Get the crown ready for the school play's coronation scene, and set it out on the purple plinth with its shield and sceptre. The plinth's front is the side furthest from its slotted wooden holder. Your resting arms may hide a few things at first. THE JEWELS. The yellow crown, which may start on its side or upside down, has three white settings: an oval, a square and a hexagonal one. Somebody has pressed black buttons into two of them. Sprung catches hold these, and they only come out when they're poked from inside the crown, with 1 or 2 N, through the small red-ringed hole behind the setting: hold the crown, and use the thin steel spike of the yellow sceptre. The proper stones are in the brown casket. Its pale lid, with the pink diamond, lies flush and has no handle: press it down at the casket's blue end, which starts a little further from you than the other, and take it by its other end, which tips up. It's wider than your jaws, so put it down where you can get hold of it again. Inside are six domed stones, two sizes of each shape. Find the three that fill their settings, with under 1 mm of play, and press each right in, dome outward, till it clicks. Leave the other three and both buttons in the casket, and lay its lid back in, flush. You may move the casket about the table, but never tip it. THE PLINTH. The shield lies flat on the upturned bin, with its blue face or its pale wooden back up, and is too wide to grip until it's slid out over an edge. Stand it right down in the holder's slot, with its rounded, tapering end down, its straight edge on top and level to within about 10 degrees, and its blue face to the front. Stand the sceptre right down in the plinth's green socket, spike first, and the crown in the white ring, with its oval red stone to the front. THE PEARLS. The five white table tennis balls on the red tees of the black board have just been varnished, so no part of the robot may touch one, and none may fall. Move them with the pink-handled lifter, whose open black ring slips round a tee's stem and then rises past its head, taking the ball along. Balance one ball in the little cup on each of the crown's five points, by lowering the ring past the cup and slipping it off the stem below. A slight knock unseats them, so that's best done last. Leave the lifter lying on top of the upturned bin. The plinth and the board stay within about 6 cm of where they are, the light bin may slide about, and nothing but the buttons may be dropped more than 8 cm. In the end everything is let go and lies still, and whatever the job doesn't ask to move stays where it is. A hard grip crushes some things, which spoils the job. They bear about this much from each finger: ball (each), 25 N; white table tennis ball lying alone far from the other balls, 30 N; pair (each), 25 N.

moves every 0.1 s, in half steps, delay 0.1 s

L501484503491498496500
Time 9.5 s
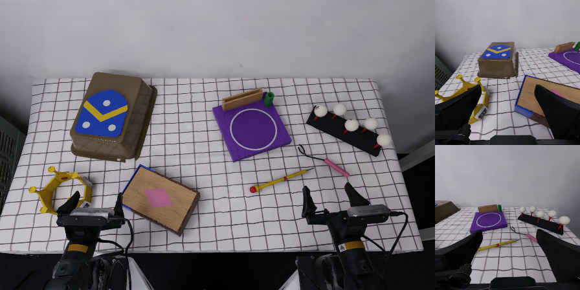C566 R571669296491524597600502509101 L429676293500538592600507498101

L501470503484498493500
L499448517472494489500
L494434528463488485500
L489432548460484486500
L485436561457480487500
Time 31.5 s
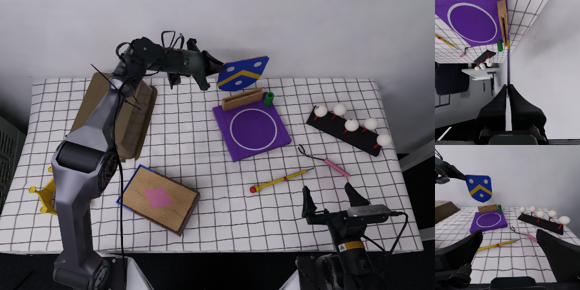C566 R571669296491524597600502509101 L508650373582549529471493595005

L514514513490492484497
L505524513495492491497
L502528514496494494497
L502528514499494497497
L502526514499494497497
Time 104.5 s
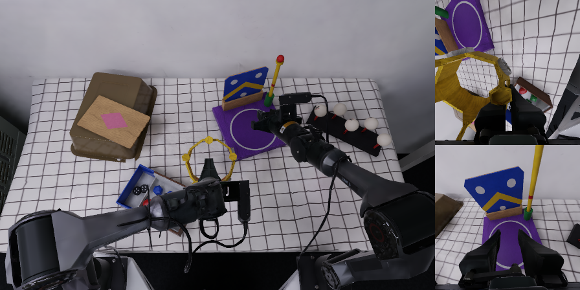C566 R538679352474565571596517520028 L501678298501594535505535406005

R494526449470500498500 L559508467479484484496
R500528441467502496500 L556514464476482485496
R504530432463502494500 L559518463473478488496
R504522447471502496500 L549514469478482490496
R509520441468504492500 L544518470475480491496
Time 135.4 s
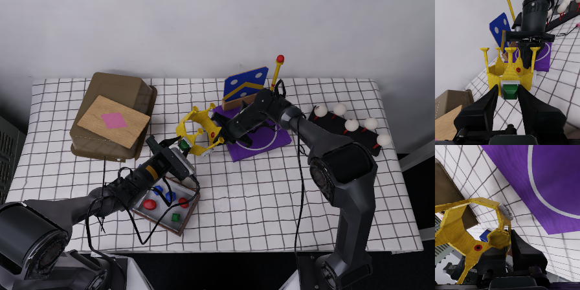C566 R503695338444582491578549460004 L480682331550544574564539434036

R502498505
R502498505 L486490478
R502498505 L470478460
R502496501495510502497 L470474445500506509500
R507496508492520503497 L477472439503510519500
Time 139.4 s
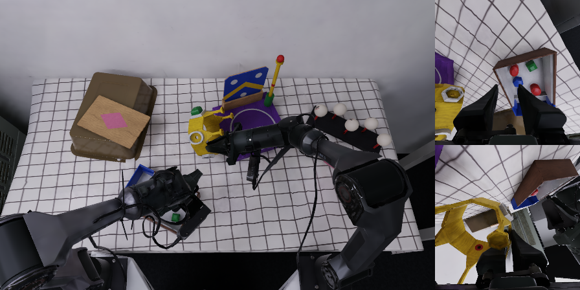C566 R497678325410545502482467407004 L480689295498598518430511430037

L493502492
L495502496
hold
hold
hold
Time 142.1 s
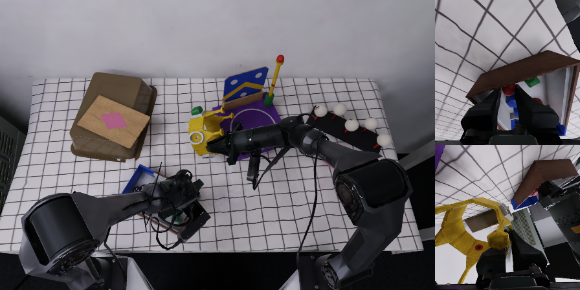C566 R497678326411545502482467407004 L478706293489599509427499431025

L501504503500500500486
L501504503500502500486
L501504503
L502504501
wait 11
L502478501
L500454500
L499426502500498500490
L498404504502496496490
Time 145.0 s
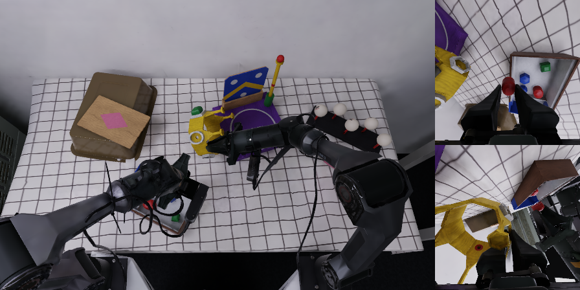C566 R497678326411545502482467407004 L478685305506596526464526411025

L515436544517462466490
L516432547518464464490
L519428550518464464490
L520426553519464463490
L521422556519466463490
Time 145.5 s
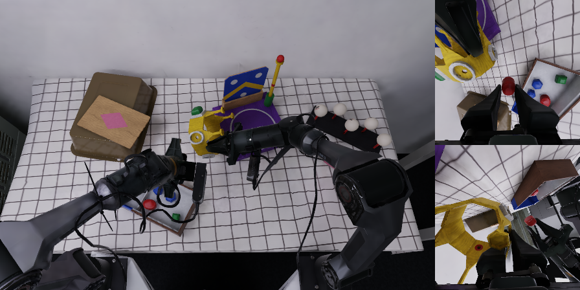C566 R497678326411545502482467407004 L480677314516591538494540408025

L520418557519466463490
L519422550517472466490
L518428543516476470490
L516450532512486479490
L514468522508492486490
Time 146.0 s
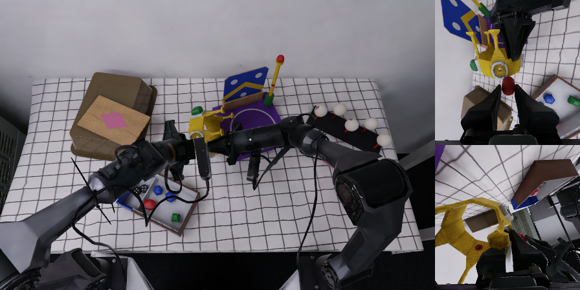C566 R497678326411545502482467407004 L483668324523584550518547413025

L513482515504496491490
L512490512503498493490
L512492512503498493490
L514492513503498493490
L511490509502498495490
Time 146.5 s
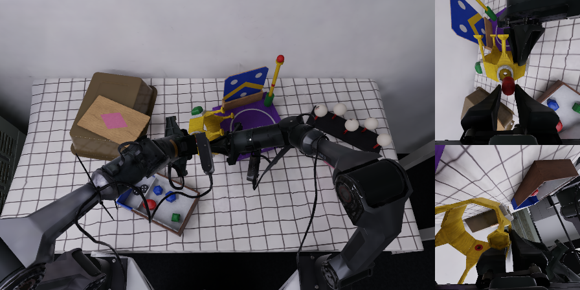C566 R497678326411545502482467407004 L485669326524583551519547414025

L508486506502498495490
L506480505504498495490
L506478505505498494490
L507478503504500495490
L507480503502500495490
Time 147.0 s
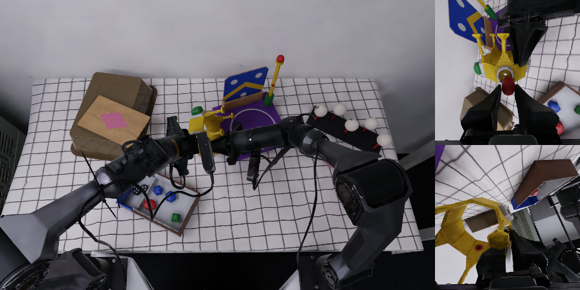C566 R497678326411545502482467407004 L485670327524583551520548414025

L506482501
L503486499
L501490498
L501492498
L499496497
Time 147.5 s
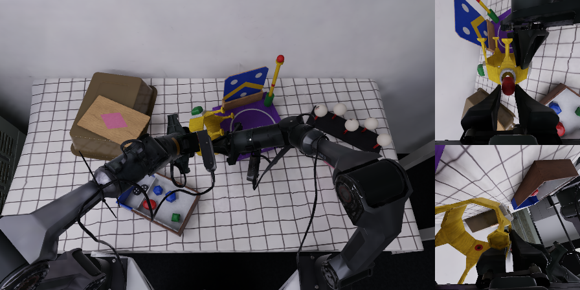C566 R497678326411545502482467407004 L486668327525582552521548415025

hold
hold
hold
L498502499
hold
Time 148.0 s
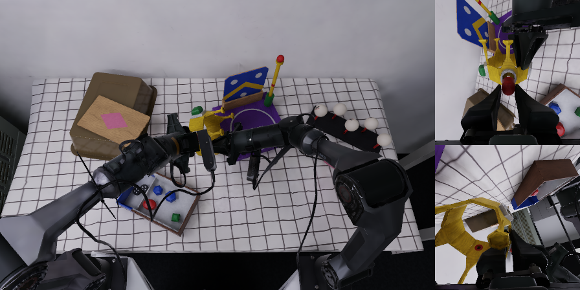C566 R497678326411545502482467407005 L486667327525582552521548415025

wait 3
L505504502
L510506502
L512506503
L509508504
L509510504
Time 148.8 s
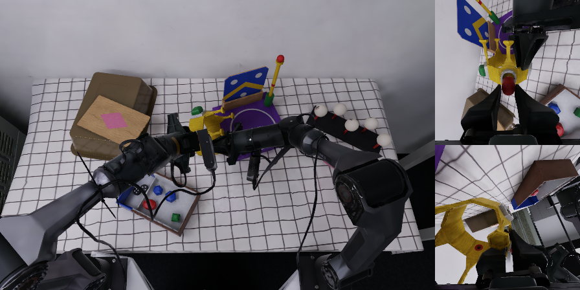C566 R497678325411545502482467407005 L487667327525582552522548415025

L506512505
L506512505
L507512508
L507510508
L507510508
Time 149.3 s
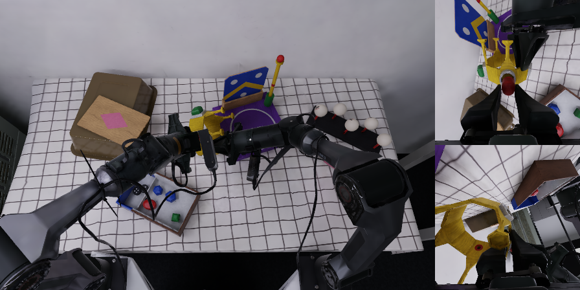C566 R497678325411545502482467407005 L487669328525582551521547414025

L509508509
L509506509
L507506508
L507504508
L507504508
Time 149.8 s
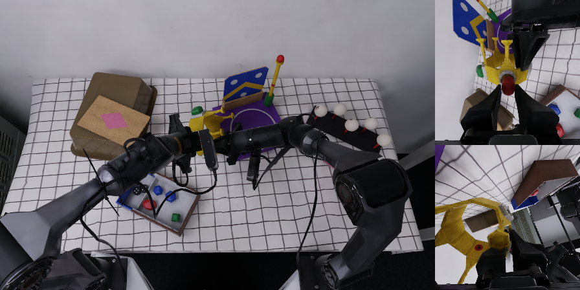C566 R497678325411545502482467407005 L487669328524582551521547414025

L507504508
L506504505
L504502502
hold
hold
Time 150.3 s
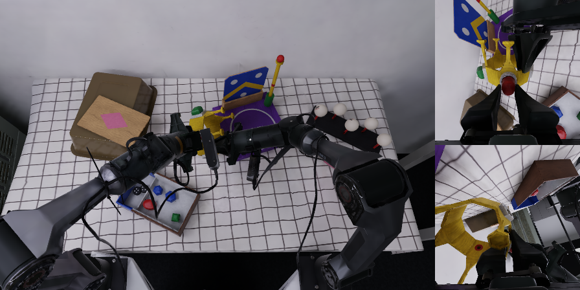C566 R497678325411545502482467407005 L488669329525582552521548415025

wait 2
L502504501
L503506503
L504506506
L504506506
L504508506
L503508508
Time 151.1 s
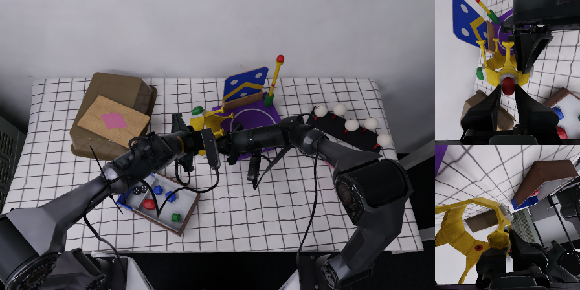C566 R498678326411545502482468407005 L488670329525582552521548415025

L503510508
L501510507
L500508504
R497500497 L498506504
R497498497 L499506502
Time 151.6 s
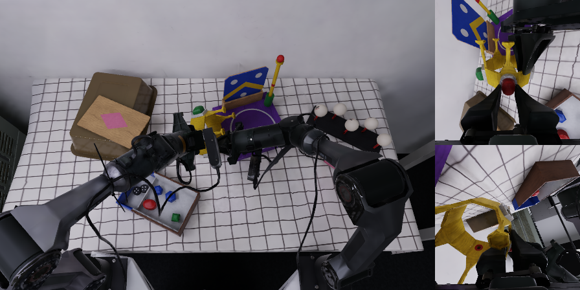C566 R498679326411545503481468407005 L489671330525582552521548415025

R497498497 L499506502
L499504502
R497498497 L499506502
L499504502
L500504500
R497498497
R497498497
R497498497
R497498497
R497498497
R497498497 L500502500500500500514
L500502500500500500512
L500500500500500500508
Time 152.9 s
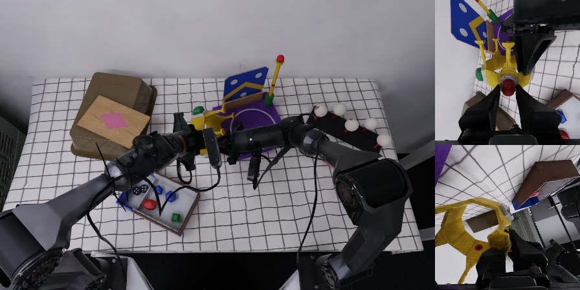C566 R497678325410544501483466407004 L489672331525582552521548414036

R506502505 L498496499
R509504509 L498494499
R509504509 L498494499
R506504507 L494474484
R506504507 L489456471
R514490517498508499497 L467458461497500503500
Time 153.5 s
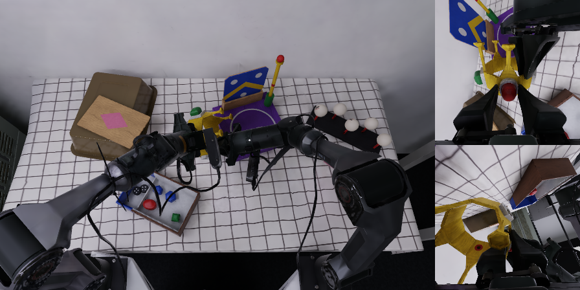C566 R496678325410544501483467407004 L489670329525582552521548415037

R521478527493516501497 L450470455490498507500
R526464536489524504497 L438510457482496510500
R528454539487528505497 L433542459475496511500
R529452542486528507497 L434558461473496512500
R531448543485530509497 L436560458472498509500
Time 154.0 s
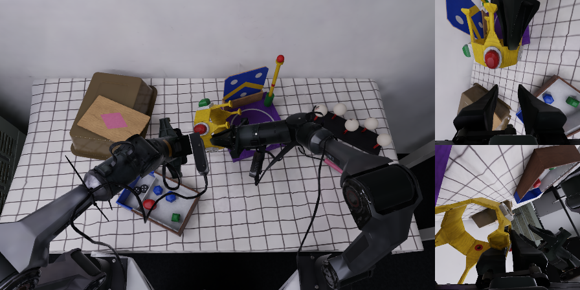C566 R501672330410542510472461412005 L478671322520587544521540411037

R531446543484530510497 L438556452472498509500
R531444543486530511497 L440554449471498507500
R532444541485530513497 L444552444470498504500
R531444538487528514497 L446552440469498501500
R530448536488526512497 L451548438470498499500
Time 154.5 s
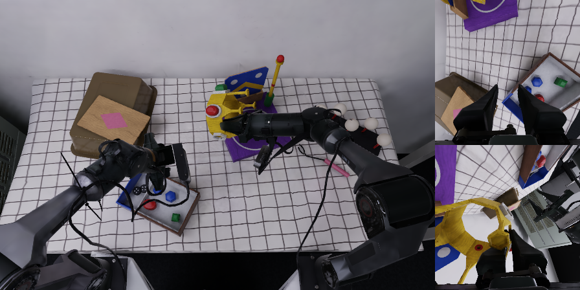C566 R508661337410537524459450423005 L465684313516595526523522405037

R520462529491518509497 L467530452478500499500
R523462528491520509497 L475522458481500498500
R523460526491520509497 L480518462484500497500
R525458527491520511497 L481518460484500497500
R524460524491518509497 L484516462486500498500
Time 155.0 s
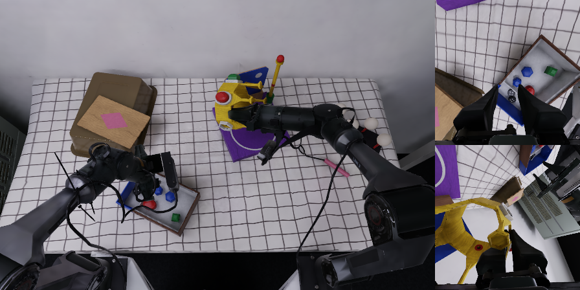C566 R513654341411534532454444431005 L460689307517597516524512404037

R515470520494514508497 L489510471487500499500
R512474517495512506497 L494506480492502499500
R512478517495512506497 L498502484494502499500
R514476517495512506497 L498502486
R514476517497512507497 L499500487
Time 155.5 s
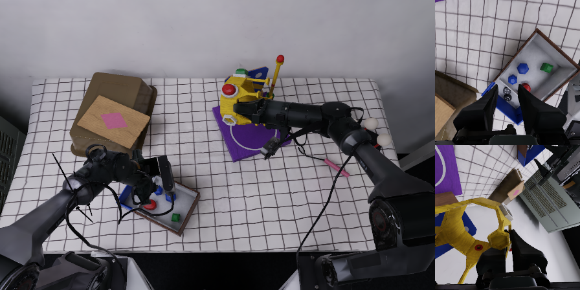C566 R515651342412532536452441436005 L460690305518597514525509404037

R512476517497512507497 L498500486
R512476517497512507497 L499500488
R511482514496510505497 L499500493
R508486512497508503497
R506490511498506504497
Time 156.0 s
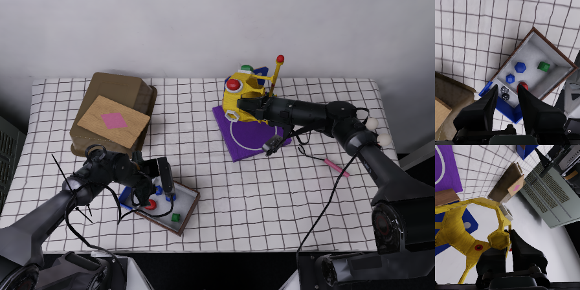C566 R517648343413530539451438438005 L459690304518598512524507403037

R504492511
R504492511
R502492510
R502494510
R501494507
R500498504
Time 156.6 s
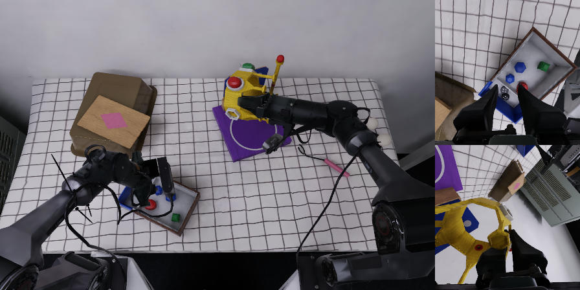C566 R517647344413530540451438439005 L459690304518598512524507403037

hold
hold
hold
L501524498495502502500
L501548498490504507500
L503546499490504507500
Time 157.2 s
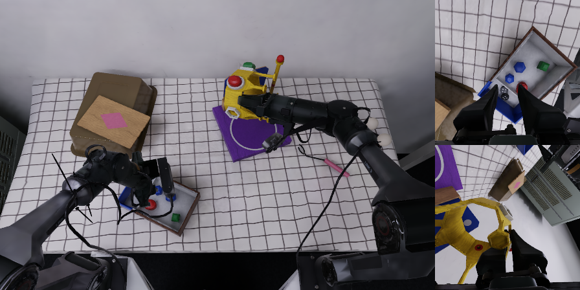C566 R517647344413529541450438439005 L459693303516598508523504403037

L503546503493502506500
L502544505496504505500
L501546507496504505500
L502542505496504505500
L504528506
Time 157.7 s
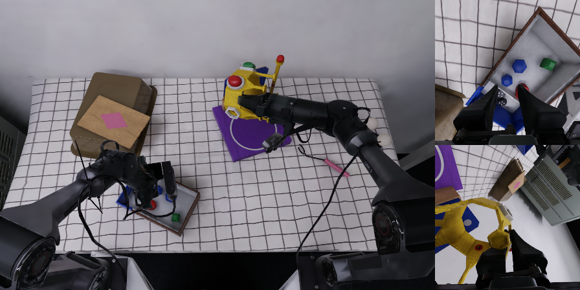C566 R517647344413529541450438439005 L459700303514599503522500402037

L505524504
L505524504
L505526504
L505526504
L503524503
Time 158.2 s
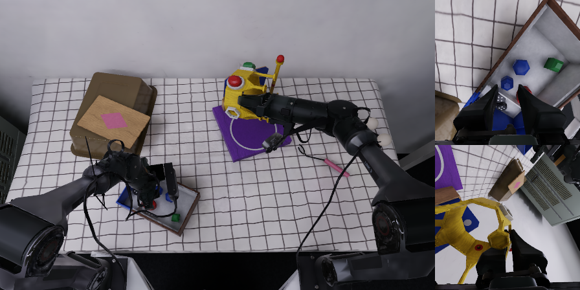C566 R517647344413529541450438439005 L459704303513599502522499402037

L503524503
L503518503
L503512503
L503508503
L504508502
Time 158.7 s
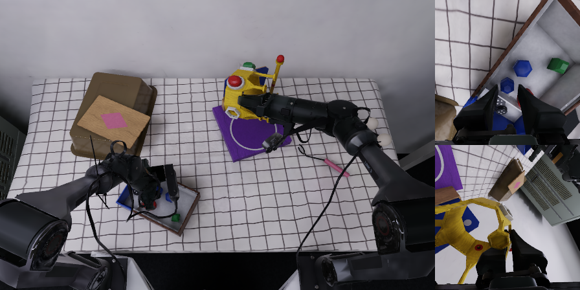C566 R517647344413529541450438439005 L459706303513599502522499402037

L504508502500500500474
L504508502500500500474
L504506502500500500486
L503506503500500500486
L503506503500500500486
L502506501
L503506503
L501506503
L502506501
L503506503
L503506503
L502506501
L502506501
L503506503
L503506503
L502506501
L501506503
L503506503
L501480503
L498454504
L507426503503502499490
